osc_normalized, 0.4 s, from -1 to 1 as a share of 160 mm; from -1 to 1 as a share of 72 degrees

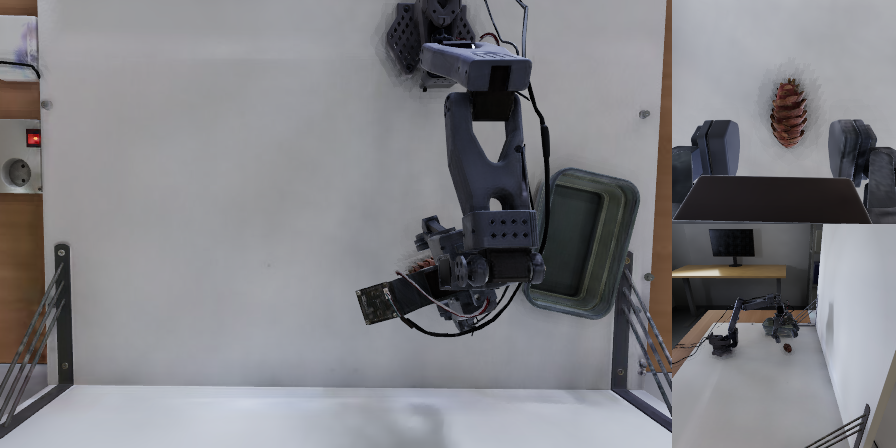R 266 8 67, 20 -3 -98, -93 -32 -18, 64. Camera 173 -120 618, 7 1 -100, -1 100 1

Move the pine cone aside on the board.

[0.025, -0.002, -0.204, -0.001, 0.057, -0.004, -0.25]
